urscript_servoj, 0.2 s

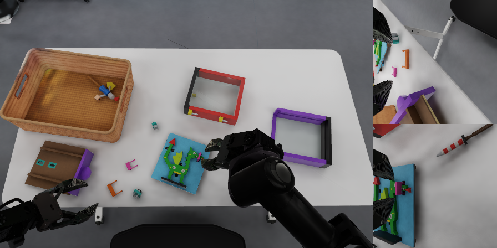R joints -15 -29 37 -123 -151 -69 -70, 380 -75 63, 15 46 -88, -94 33 1, 31. L joints -48 95 -106 -122 -137 10 5, 257 255 55, 42 -60 -68, 81 58 -1, 63. Camera 146 -6 872, 39 -1 -92, 2 -100 2
servoj([-0.2676, -0.5074, 0.6490, -2.1502, -2.6333, -1.1961, -1.2176]) # right
rq_move(170) # right
servoj([-0.8339, 1.6581, -1.8511, -2.1206, -2.3990, 0.1804, 0.0860]) # left
rq_move(85) # left

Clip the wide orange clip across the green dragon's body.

servoj([-0.2687, -0.5091, 0.6504, -2.1510, -2.6383, -1.1979, -1.2134]) # right
rq_move(172) # right
servoj([-0.8133, 1.6140, -1.8802, -2.0352, -2.4381, 0.2912, 0.0924]) # left
